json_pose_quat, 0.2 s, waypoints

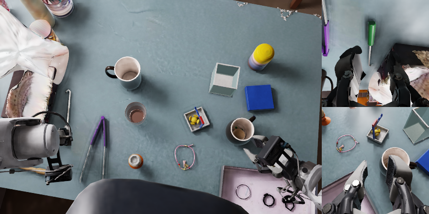R 332 -232 152, 41 77 -50, 88 -47 -1, 31. L 273 322 80, 16 11 -98, -28 96 7, 39. Camera 189 -6 1039, 23 4 -97, 17 -99 0
{"right": {"position": [0.332, -0.232, 0.152], "rotation": [0.260, -0.743, -0.443, -0.428], "gripper": 0.031}, "left": {"position": [0.273, 0.322, 0.080], "rotation": [0.090, -0.136, 0.986, 0.046], "gripper": 0.039}}

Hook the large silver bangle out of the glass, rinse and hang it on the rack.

{"right": {"rotation": [0.259, -0.743, -0.443, -0.429], "gripper": 0.032}, "left": {"position": [0.280, 0.322, 0.082], "rotation": [0.086, -0.106, 0.990, 0.043], "gripper": 0.038}}
